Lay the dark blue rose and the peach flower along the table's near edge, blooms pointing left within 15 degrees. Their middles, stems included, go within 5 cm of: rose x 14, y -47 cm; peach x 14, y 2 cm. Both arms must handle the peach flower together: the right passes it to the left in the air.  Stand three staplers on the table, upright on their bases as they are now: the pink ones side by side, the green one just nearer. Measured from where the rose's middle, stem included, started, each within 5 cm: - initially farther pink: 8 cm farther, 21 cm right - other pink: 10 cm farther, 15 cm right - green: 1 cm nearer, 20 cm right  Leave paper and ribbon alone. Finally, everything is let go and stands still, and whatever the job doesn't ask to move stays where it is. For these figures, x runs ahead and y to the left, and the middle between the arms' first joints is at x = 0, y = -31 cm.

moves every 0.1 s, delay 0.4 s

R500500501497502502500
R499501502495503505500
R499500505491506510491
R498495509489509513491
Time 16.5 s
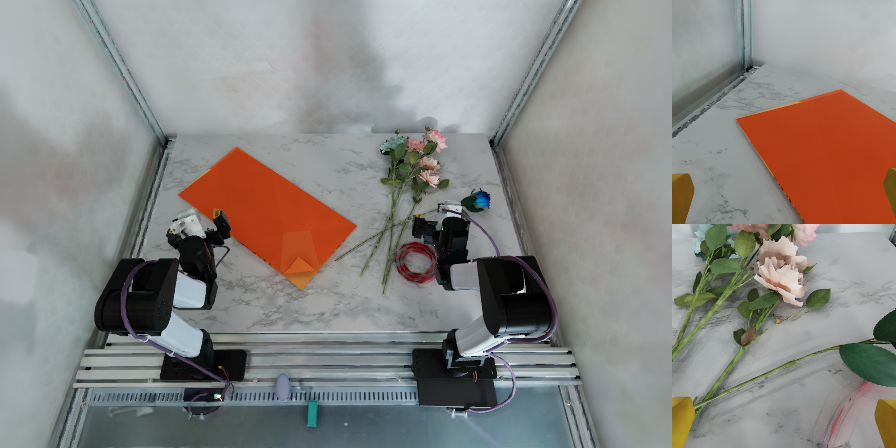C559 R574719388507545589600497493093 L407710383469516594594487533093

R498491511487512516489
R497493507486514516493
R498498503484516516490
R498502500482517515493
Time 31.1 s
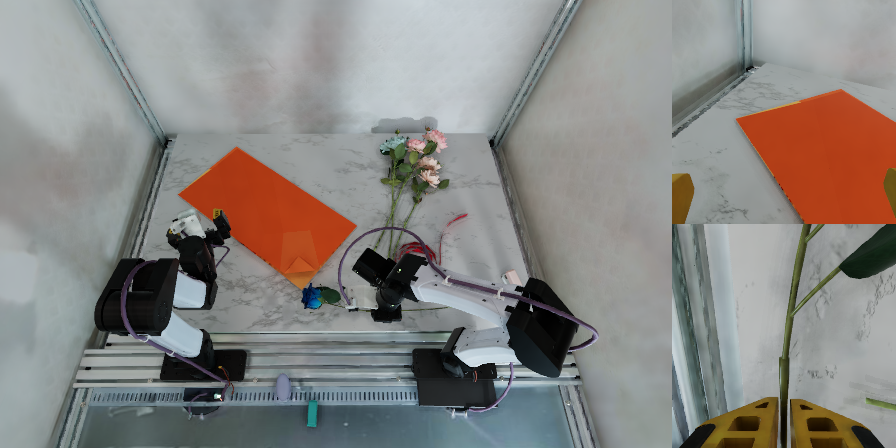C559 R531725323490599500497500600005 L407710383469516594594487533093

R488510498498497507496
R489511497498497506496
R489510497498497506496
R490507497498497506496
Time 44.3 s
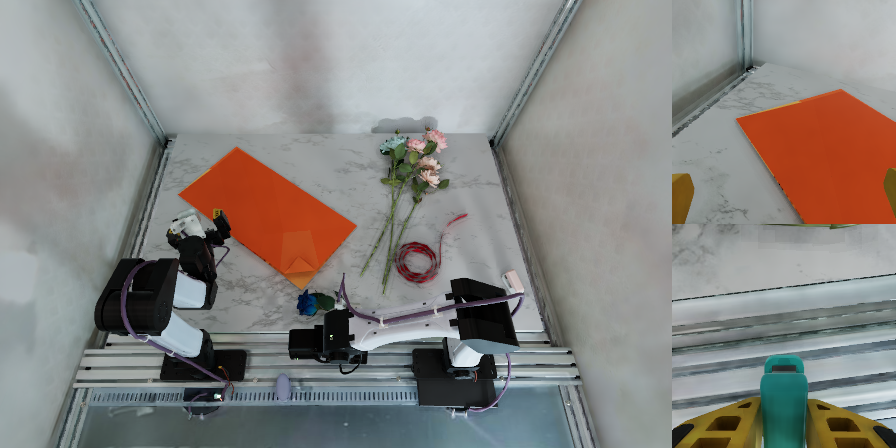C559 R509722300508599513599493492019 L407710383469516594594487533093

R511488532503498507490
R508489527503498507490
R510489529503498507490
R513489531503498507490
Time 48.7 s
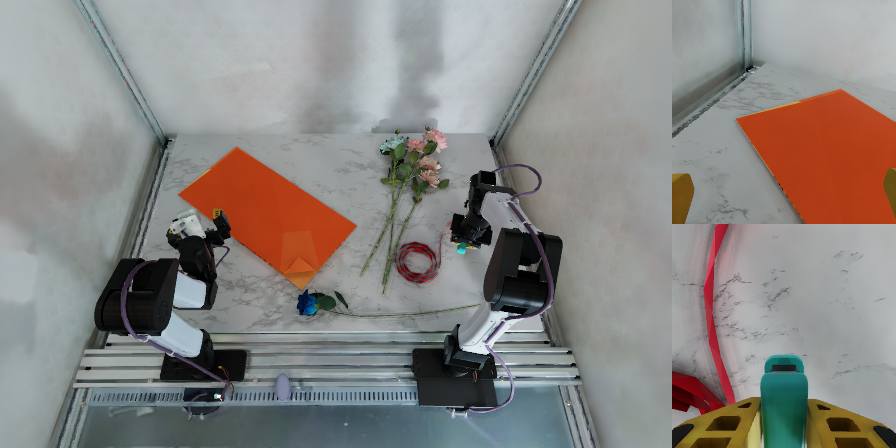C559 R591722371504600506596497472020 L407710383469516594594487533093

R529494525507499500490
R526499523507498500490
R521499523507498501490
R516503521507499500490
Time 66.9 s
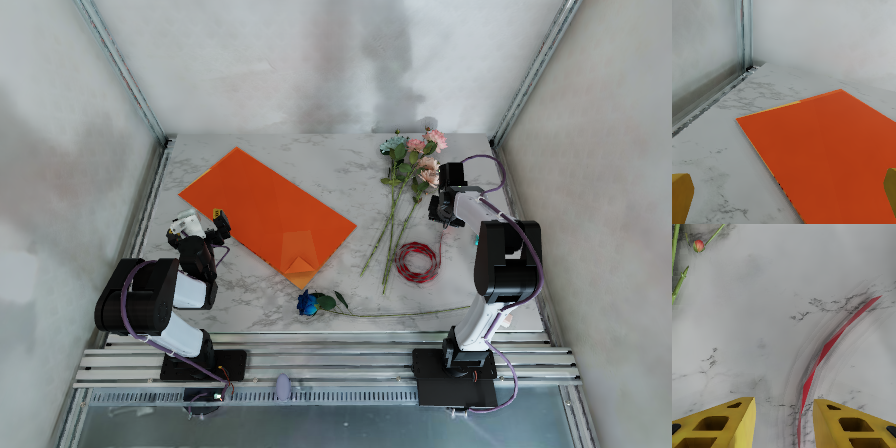C559 R579724392518591537595494469029 L407710383469516594594487533093

R471475505525507496494
R474475505524507497494
R483474506522507498500
R488476506520506499500
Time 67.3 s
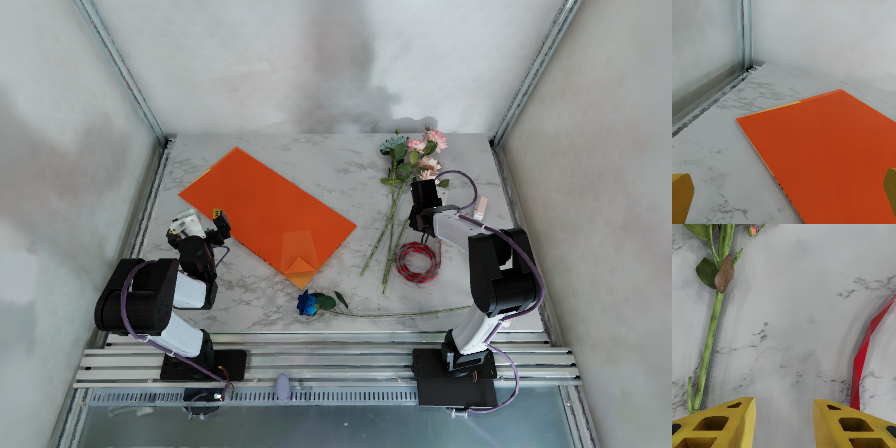C559 R567726389524584549594492468029 L407710383469516594594487533093

R491480506518506500500
R490482505516505500500
R490484504514504500500
R492487504512504500500
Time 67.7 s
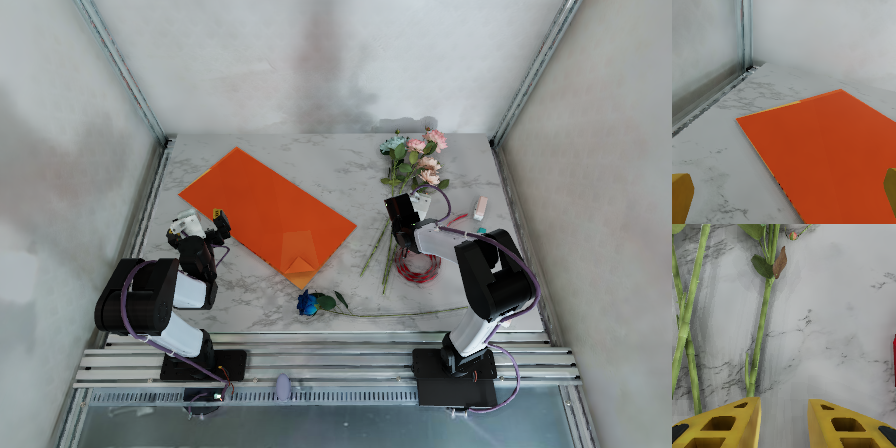C559 R558726387528576559594491467023 L407710383469516594594487533093

R496490503510504500500
R498494503508504499500
R499497503507503499500
R499500502506502499500
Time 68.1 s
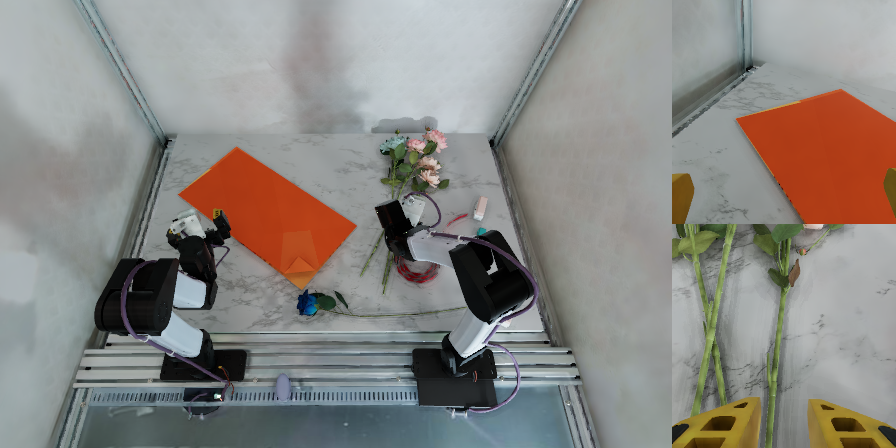C559 R553725387530568567593494464023 L407710383469516594594487533093

R499499502506502500500
R500496503505502500500
R500493504505502500500
R500492503505502500500
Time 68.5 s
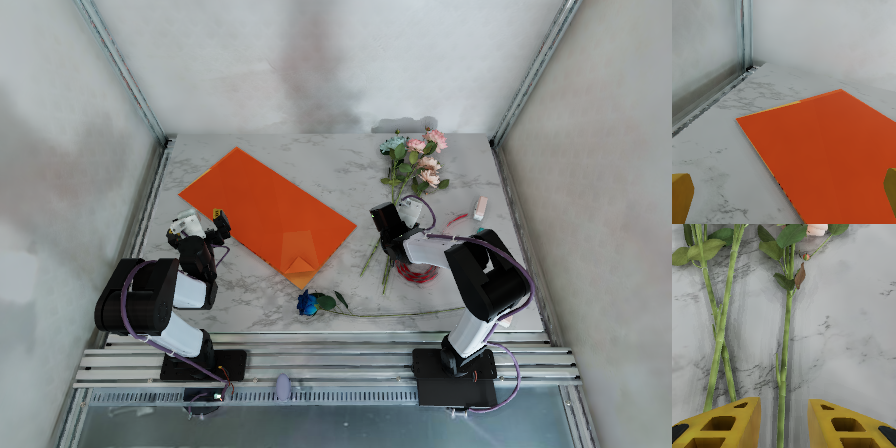C559 R552726387532565569593495462023 L407710383469516594594487533093

R500492503505502500500
R500492503505501500500
R501493503504501500500
R501495502
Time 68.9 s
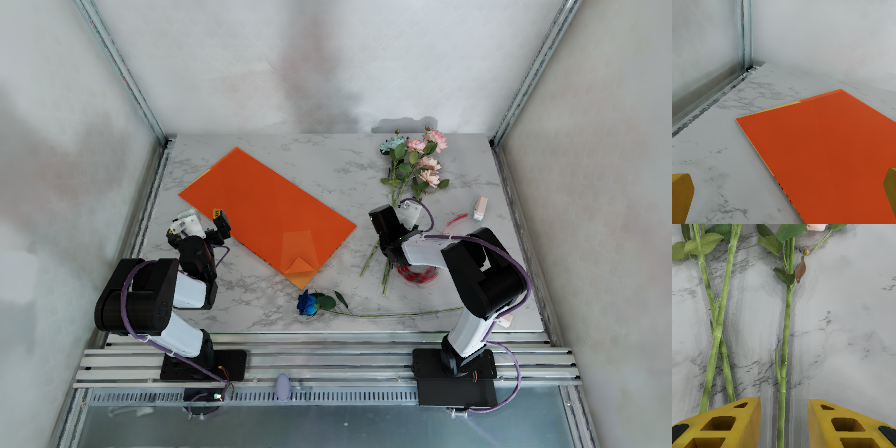C559 R552727387532565569592495462023 L407710383469516594594487533093

R500496501
R500497500
R500498500
hold
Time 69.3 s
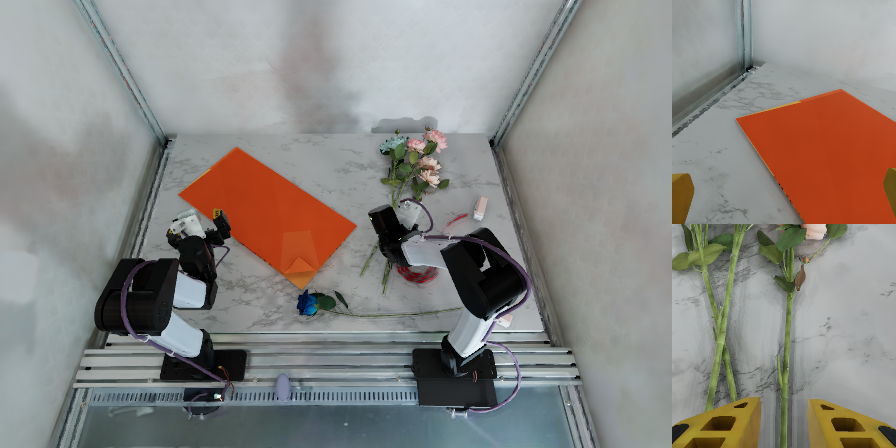C559 R551726387533562571592496461023 L407710383469516594594487533093

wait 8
R500506500
R501513501
R501513501
R501517502
R501521503
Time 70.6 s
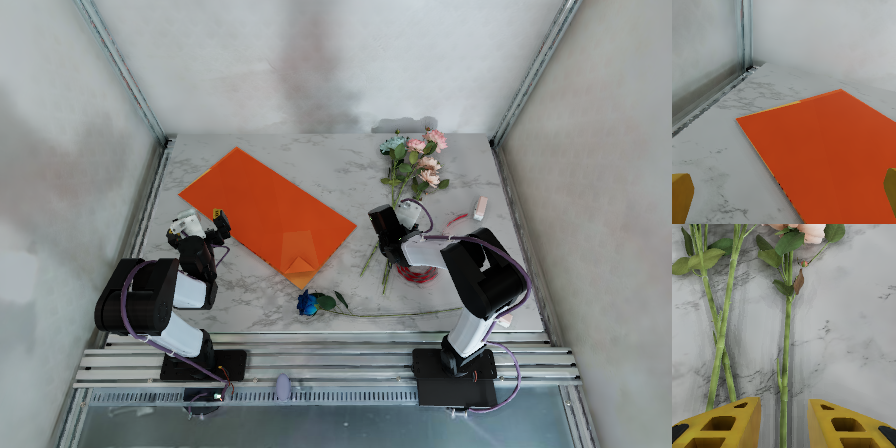C559 R552726387533562571592496460023 L407710383469516594594487533093

R502525502497499499500
R503524501497499499500
R503521501497499499500
R501517502
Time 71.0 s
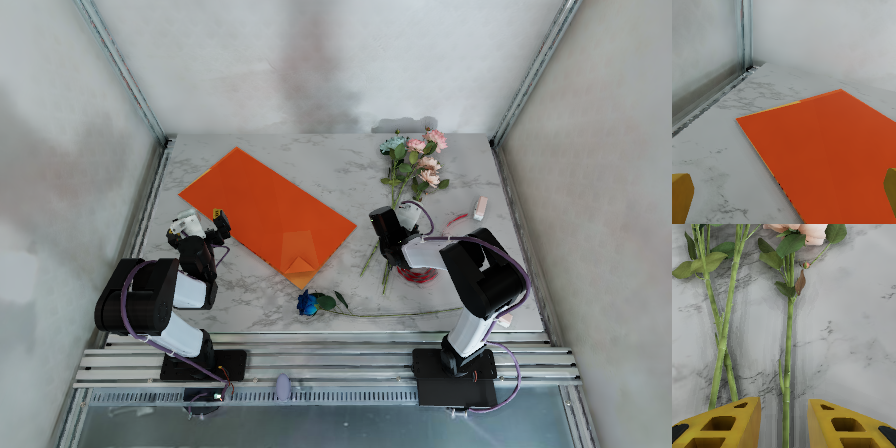C559 R551726388532560573592499460023 L407710383469516594594487533093

R501518502497499499500
R502520501497499499500
R503521500496499499500
R503519500496499499500
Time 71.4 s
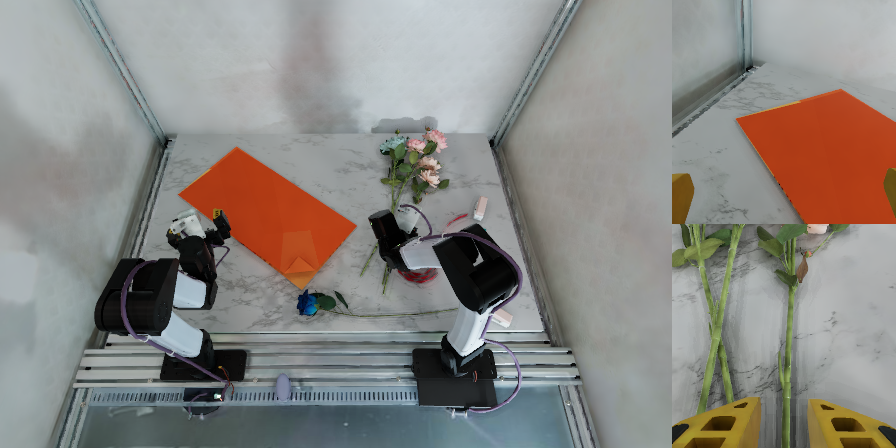C559 R551730388532560573592499461023 L407710383469516594594487533093

R503516500496499499500
R503514500497499500500
R503514500496499499500
R503515499496499499500
